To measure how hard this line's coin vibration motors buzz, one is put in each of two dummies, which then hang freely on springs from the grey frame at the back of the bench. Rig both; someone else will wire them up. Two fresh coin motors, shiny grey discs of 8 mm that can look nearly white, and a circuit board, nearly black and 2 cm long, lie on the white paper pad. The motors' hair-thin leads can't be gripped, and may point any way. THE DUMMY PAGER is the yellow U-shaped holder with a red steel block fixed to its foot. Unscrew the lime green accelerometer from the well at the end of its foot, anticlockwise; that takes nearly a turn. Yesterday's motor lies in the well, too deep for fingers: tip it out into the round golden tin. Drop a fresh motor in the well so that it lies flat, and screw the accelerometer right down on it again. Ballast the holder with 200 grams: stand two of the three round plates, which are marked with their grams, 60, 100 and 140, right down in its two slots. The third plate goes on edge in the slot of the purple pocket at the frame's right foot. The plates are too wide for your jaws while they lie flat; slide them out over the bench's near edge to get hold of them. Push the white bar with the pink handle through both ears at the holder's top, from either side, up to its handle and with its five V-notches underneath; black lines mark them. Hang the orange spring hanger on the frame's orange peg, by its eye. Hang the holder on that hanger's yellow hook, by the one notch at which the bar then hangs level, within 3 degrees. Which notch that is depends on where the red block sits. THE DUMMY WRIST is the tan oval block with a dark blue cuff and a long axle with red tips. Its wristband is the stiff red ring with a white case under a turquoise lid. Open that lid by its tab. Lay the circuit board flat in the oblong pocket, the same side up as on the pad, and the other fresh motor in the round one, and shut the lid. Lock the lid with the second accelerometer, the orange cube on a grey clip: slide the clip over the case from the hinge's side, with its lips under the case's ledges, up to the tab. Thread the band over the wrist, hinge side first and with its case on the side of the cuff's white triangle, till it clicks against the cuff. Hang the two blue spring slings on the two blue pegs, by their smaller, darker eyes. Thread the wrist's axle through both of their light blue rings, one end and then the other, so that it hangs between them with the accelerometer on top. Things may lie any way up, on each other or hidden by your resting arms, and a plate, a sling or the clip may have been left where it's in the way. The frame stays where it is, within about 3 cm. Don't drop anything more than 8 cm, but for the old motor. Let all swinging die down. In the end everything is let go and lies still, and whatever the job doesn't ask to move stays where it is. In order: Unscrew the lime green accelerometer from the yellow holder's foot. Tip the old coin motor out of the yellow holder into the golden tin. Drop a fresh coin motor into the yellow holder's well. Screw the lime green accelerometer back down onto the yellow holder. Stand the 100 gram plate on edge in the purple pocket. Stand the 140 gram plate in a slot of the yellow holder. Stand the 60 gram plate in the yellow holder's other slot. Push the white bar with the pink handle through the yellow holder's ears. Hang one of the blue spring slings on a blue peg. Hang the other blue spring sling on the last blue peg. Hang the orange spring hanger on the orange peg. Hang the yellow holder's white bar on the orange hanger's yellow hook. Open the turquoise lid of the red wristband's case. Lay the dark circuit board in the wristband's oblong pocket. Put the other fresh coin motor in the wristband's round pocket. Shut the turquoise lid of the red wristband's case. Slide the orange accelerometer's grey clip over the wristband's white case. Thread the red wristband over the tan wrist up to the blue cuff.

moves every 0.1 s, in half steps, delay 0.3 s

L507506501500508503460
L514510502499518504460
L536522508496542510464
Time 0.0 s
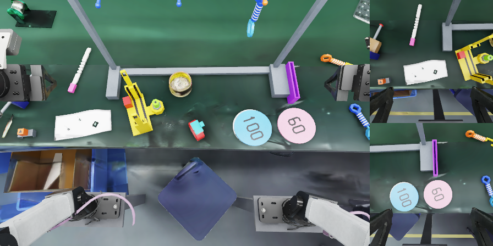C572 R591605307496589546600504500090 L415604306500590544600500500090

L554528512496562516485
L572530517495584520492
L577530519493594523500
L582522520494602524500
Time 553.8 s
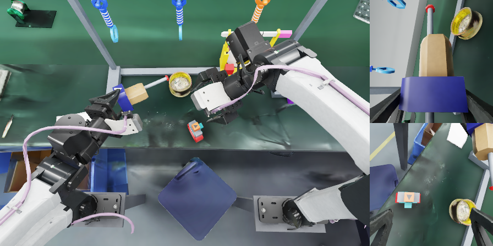C572 R510634302439578486451477584088 L456634310535534587519589458060

R497572489494504483500 L540468483538564529490
R490546493497502492500 L547478499544560526490
R487532496 L546482512549554523490
R491524495 L542496517545544519490
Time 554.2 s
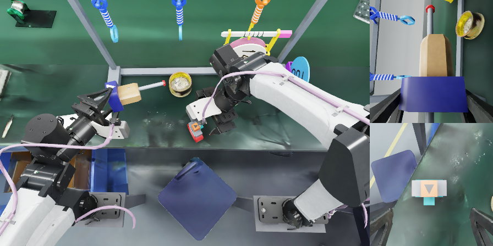C572 R513653299457587477452500588088 L453628308548526584503595469060

R495518493 L535502513540536515490
R500514492 L527502503532528510490
R501512493 L523498499526522507490
R501512493 L518498492517518505490
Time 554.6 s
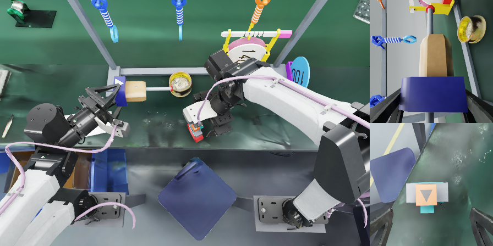C572 R512657299458588478453500588088 L457629312561520577487598484060

R501512490 L515502487509514502490
R501510490 L512510484503512500490
R501506493 L512516484497512500490
R501502496 L512520484494512500490
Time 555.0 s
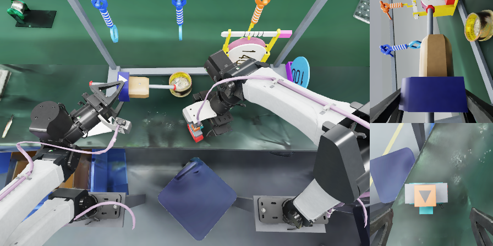C572 R511658299458588478453500588088 L459628315565513575483598498060

L511522485494512500490
L508522485494508500490
L504516490494506500490
L503506494
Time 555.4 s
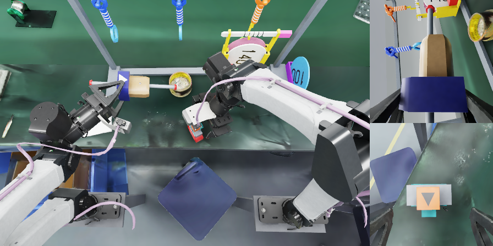C572 R511659298459588476453502588088 L459627314566511574483598501060

hold
hold
hold
hold
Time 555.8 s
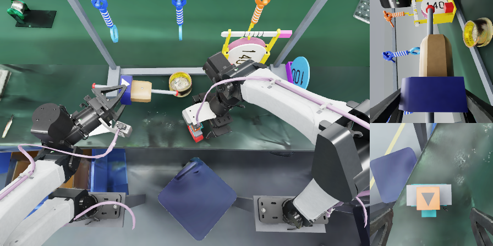C572 R511659298459588476453502588088 L460629312569513572483598499060

R497508497
R494516495500500503500
R488524492
R483528495 L500496503
R477524501505500507500 L500494503
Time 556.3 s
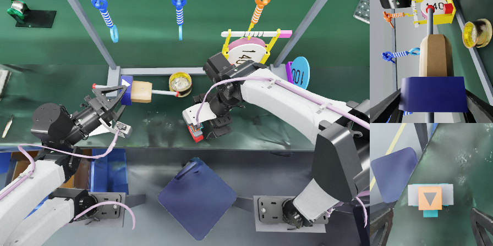C572 R512659297459588476453503588088 L460630312569513571483598499060

R476520505505502507500 L500494503
R478518507505502507500 L500494503
R476514508505502507500 L500494503
R480510507505500507500 L500494503
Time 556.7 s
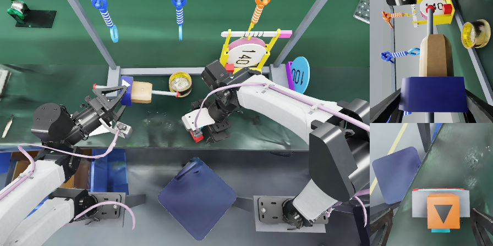C572 R511664295460588474453504588088 L460630312569514571483598498060

R480508507503500506500 L499496501
R482510505503500506500 L499496501
R482510505
R483510504503502506500
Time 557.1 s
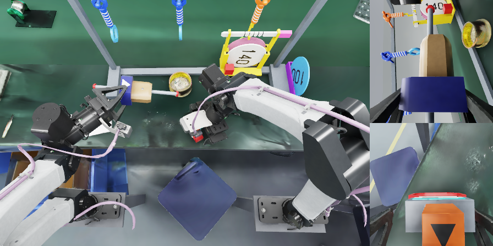C572 R510667294460588475453503588088 L460630312569514571483598498060

R483508504503502506500
R485504505
R486500506
R488498508
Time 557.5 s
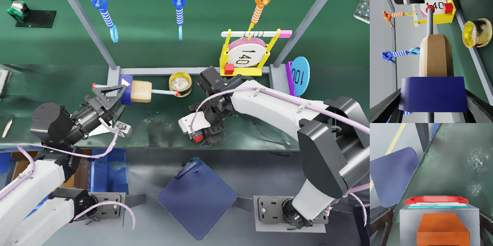C572 R509669294459588475453503588088 L460629312569513571483598499060

R490498508
R492498506
R492498506
R493498505
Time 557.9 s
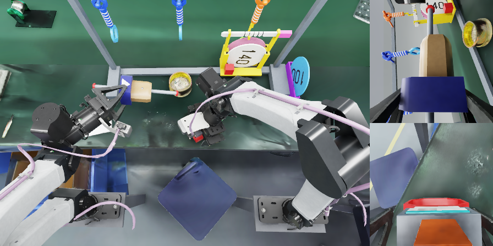C572 R508669294459588476453503588088 L460629312569513571483598499060

R494498503
R494498500
hold
R499498499499500501460
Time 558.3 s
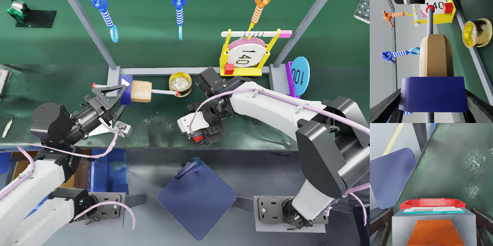C572 R507669295458588477454501589088 L460629312569513571483598499060

R499498499500498500460
R500500500500498500460
R500500500500500500460
R500500500500500500460
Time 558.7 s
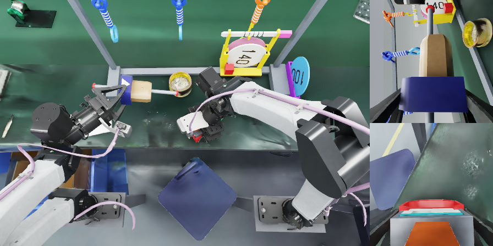C572 R507669295457587477454501589068 L460629312569513571483598499060

R500500500500500500460
hold
hold
hold
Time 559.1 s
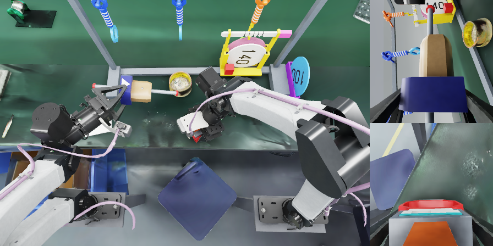C572 R507669295457587477454501589065 L460629312569513571483598499060

hold
R500488500
R499476501501500501490
R499452501503500503490
R499428501
R507410498506502505490
R518396492507506507490
R543398483506520511490
R565408476502532513490
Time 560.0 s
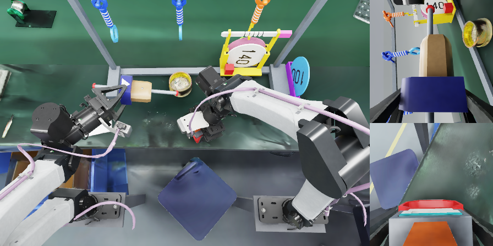C572 R507667294458587475454503589065 L460629312569513571483598499060

R558420496495544514490
R535422524494550516490
R492432553495546517490
R469436569496540516490
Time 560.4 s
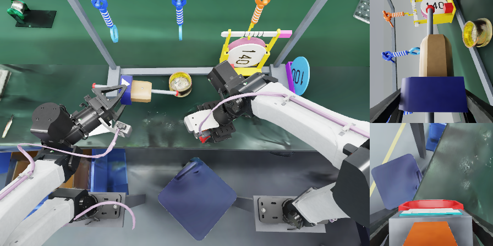C572 R513654291453586481461499592065 L460629312569513572483598499060

R459438571502532515490
R456446571502528513490
R462462563501524511490
R464466557500520508490
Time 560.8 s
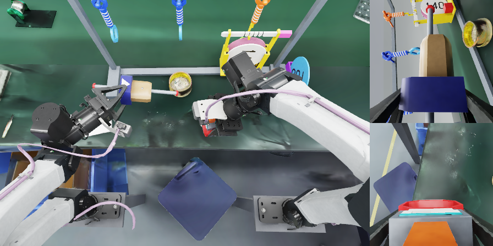C572 R514646297446583488481502598065 L460629312569513572483598499060

R468468552503516508490
R471466547505514510490
R475468542506510508490
R478470536506508508490
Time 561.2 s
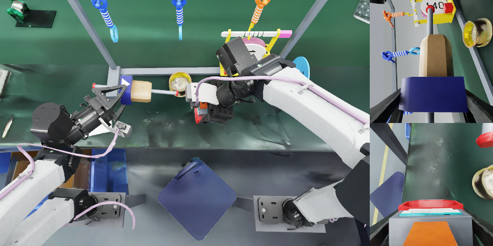C572 R509643305443582492492504600065 L460629312569513572483598499060

R479472532507508507490
R480472528507506507490
R480472528507506507490
R481472529507504507490
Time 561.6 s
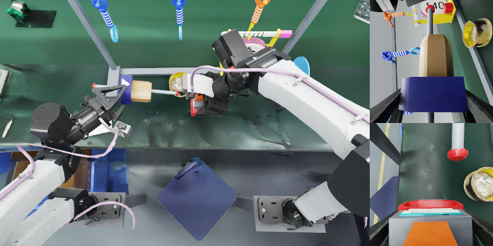C572 R507642309442581494496505600065 L460629312569513572483598499060

R484474526507504507490
R486474525507504507490
R488476519507504507490
R489474517509504505490
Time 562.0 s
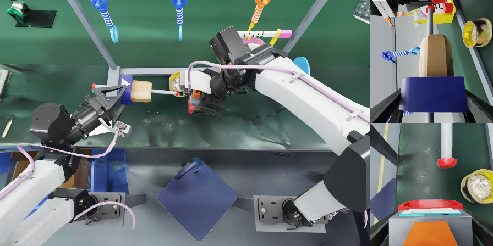C572 R505641311441581495498505600065 L460629312569513572483598499060

R489476517509502505490
R489476517509502505490
R491476519509502505490
R492476517509502505490
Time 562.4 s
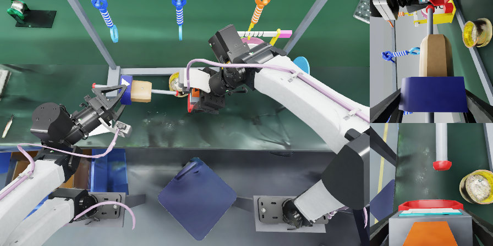C572 R504641312441581495499506600065 L460629312569513572483598499060

R492478515509502505490
R495484512507502504490
R498488509
R499490504
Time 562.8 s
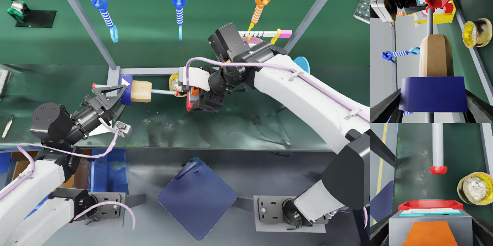C572 R504640313440580496499504600065 L460629312569513572483598499060

R500492503
R501492501
R501494501
R503494500
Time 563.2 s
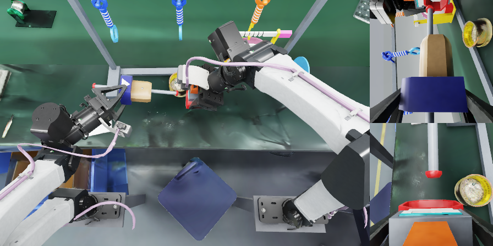C572 R503639314439579498500503600065 L460629312569513572483598499060

R503494500
R501494499
R501496499
hold
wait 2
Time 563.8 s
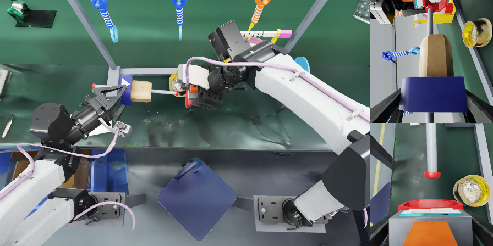C572 R503639314439579499500501600065 L460629312569513572483598499060

hold
R494500500
R486496501499498501490
R475492501
R463490504497498503490
R455496502
R449508502493500499490
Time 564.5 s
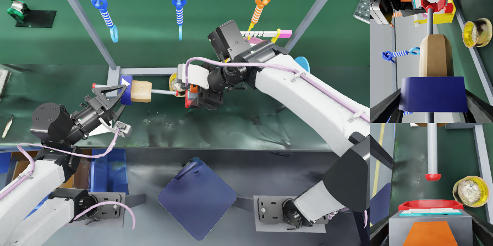C572 R502637314439579499500500600065 L460629312569513572483598499060

R449520499490502496490
R450522501490502493490
R456522503491504495490
R459520503491504495490
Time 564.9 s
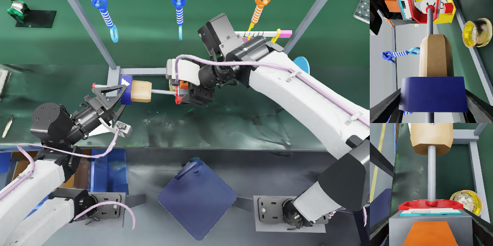C572 R495632314436577500498498600065 L460629312569513572483598499060

R475524504491504495490
R476524505493502493490
R479526505493502493490
R480526504494502495490
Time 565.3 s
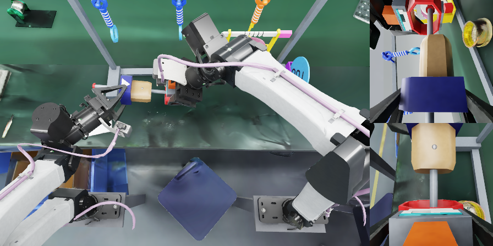C572 R488632314436577500498499600065 L460629312569513572483598499060

R480528501494502495490
R482528502494502495490
R479528505494500495490
R480526507494500495490
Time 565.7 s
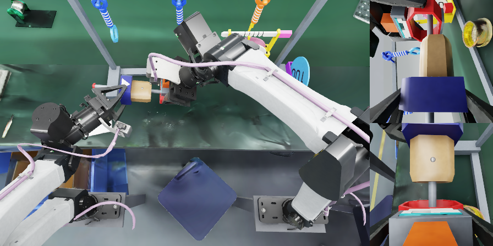C572 R484631314436577500499499600065 L460629312569513572483598499060

R483528506494500495490
R486528503494502495490
R490528502494502495490
R494530503494502495490
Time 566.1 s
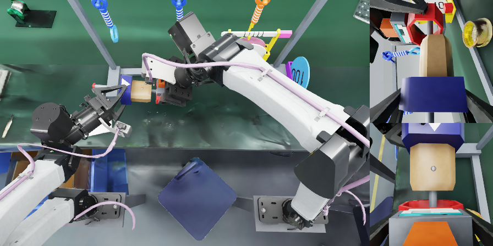C572 R482631314436577500499499600065 L460629312569513572483598499060

R495528506494500495490
R496528507494500495490
R495528506494500495490
R499526501494500495490
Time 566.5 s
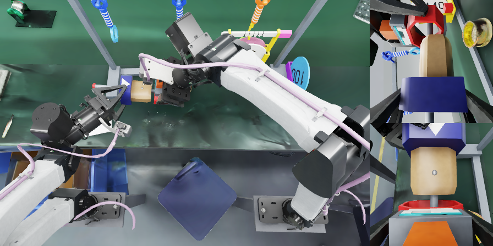C572 R481631314436577500499500600065 L460629312569513572483598499060

R501518499
R500504500
hold
hold
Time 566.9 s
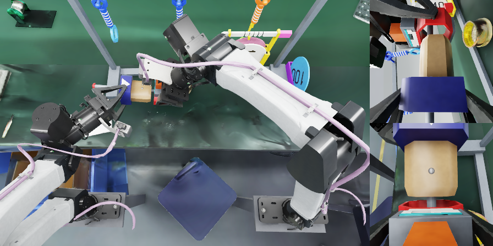C572 R480634315438578498499502600065 L460629312569513572483598499060

hold
hold
hold
hold
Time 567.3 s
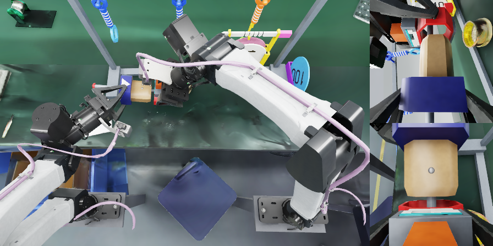C572 R480634315438578498499502600065 L460629312569513572483598499060

hold
hold
R499498501501500501509
R494498500
R492498500
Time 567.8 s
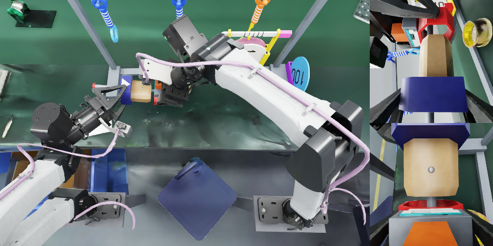C572 R480635315438579498499502600065 L460629312569513572483598499060

R490496502500500503500
R487496502
R489496501
R492498500
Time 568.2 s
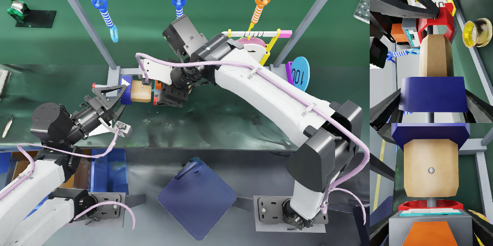C572 R480634315438578498499502600065 L460629312569513572483598499060

R494498497
R496498499
R496498499
R496498499
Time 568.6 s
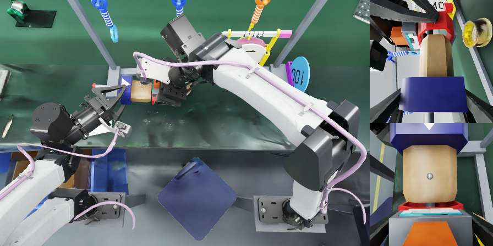C572 R479634315438578498499502600065 L460629312569513572483598499060

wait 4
R496498502
R492498500
R490498499
R490498499
R492496500
R492496500
R494498500
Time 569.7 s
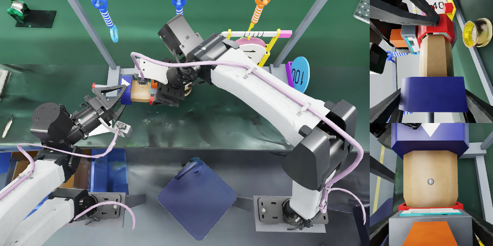C572 R477634315437578497499502600065 L460629312569513572483598499060

R494500497
R494500500
R494500500
R496500499
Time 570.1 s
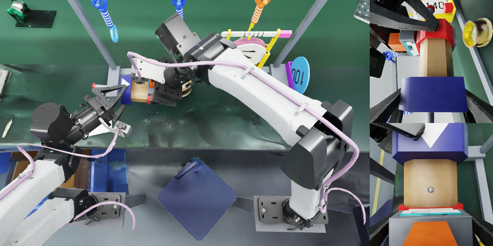C572 R475633315437577498499502600065 L460629312569513572483598499060

R497500500
R497500500
R497500500
R497500500
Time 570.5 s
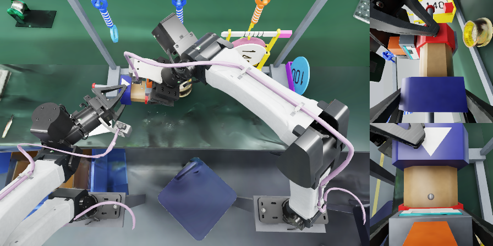C572 R474633315436577498499502600065 L460629313569513572483598499060

R499500499
R499502499
R497500500
R497500500
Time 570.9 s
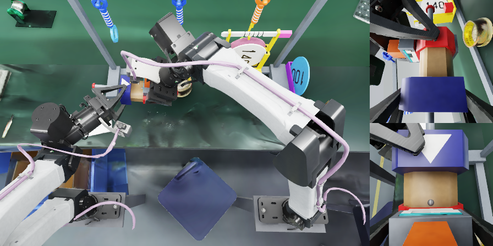C572 R472633315436577497498502600065 L460629313569513572483598499060

R496500499
R494500500
R493500499
R493500499
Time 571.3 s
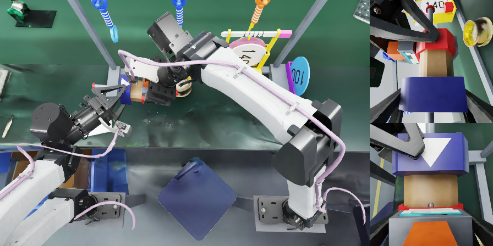C572 R472633315437577497499503600065 L460629313568513572483598499060

R494500497
R497500497
hold
R497500497
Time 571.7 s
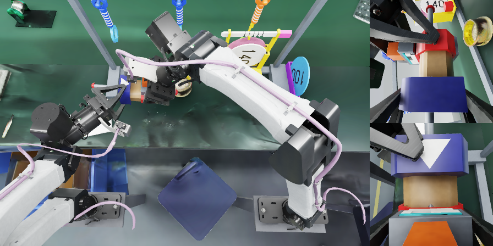C572 R471633315437578497499503600065 L460629313568513572482598499060

hold
hold
hold
hold
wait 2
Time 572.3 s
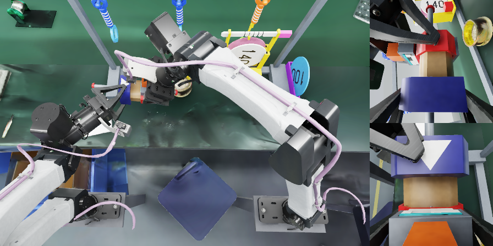C572 R471633315437578498500502600065 L460629313568513572482598499060

R496500499
R493498499
R490498499
R489498501
R490498499
R492498500
R494498500
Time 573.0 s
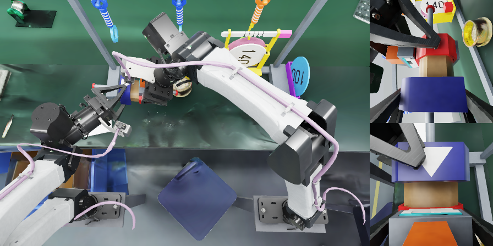C572 R470632315437578498499502600065 L460629313568513572483598499060

R494500500
R494500500
R494500500
hold
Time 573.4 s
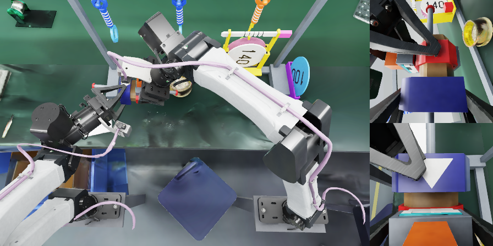C572 R468632315437578498499501600065 L460629313568513572483598499060

hold
hold
hold
hold
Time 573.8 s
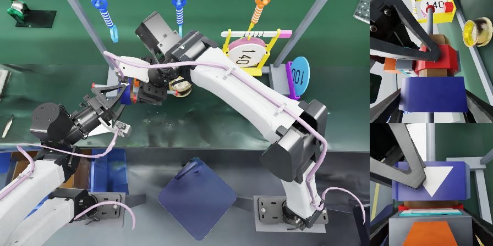C572 R466632315437577498499501600065 L460629313568513572483598499060

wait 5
R500500500
R496500502
R493500502
R492498500
R489498501
R486498501
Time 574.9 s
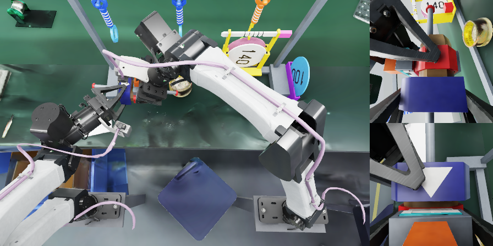C572 R466632315437578497499503600065 L460629313569513572483598499060

R484498499
R486498501
R489498501
R487498502503500503500
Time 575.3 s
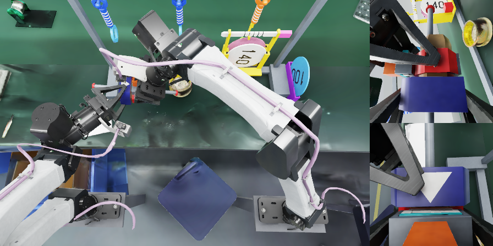C572 R465632315438578497499503600065 L460629313568513572483598499060

R489498501
R489498501
R489498501
R489498501
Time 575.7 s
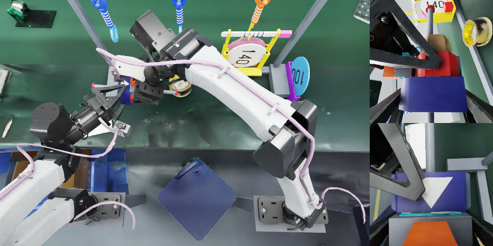C572 R464632315438578497499503600065 L460629313568513572483598498060

R489498501
R489498501
R489498501
R492498500
R492498500
R493498499
R494498497
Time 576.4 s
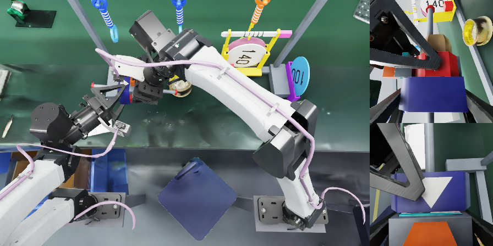C572 R464632315438578498500503600065 L459629313568513572483598498060

R494498497
R494498497 L504500498
R494498497 L504500498
R497498497 L504498498
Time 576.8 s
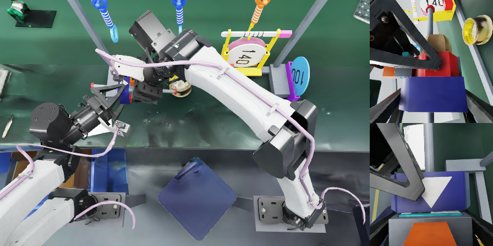C572 R464632315437578498500502600065 L459629313567513573482598498060

R497496497 L504498498
R497496497 L504498498
R497496497 L504498498
R497496497 L504498498
R497496497 L504498498
